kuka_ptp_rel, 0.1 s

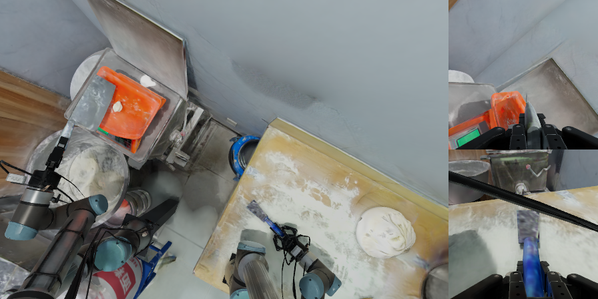R joints 9 -87 146 -103 -65 23, 263 -354 17, 31 70 -64, 91 -41 0, 25. L joints 128 -92 149 -224 -119 134, 352 547 307, 97 13 -21, 25 -58 77, 18. Camera 460 -9 1023, 8 1 -100, 34 -94 1

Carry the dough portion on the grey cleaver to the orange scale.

R: PTP_REL {A1 -0.07, A2 -0.30, A3 -0.23, A4 0.56, A5 -0.05, A6 -0.06}
R: GRIP(53.9)
L: PTP_REL {A1 0.60, A2 -1.56, A3 -1.27, A4 3.15, A5 -1.53, A6 0.24}
L: GRIP(0.4)
